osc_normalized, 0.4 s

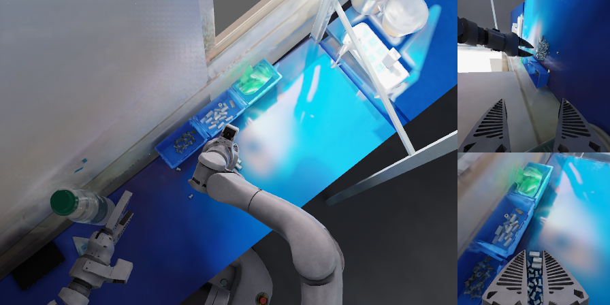R 572 72 45, 44 3 -90, -5 -100 -6, 33. L 281 255 150, 93 0 -37, -37 2 -93, 119. Camera 271 -54 1393, 20 8 -98, 38 -93 0

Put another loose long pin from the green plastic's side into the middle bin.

[0.019, -0.001, -0.073, -0.001, 0.001, 0.004, 0.46, 0.000, 0.000, 0.000, 0.000, 0.000, 0.000, -0.99]
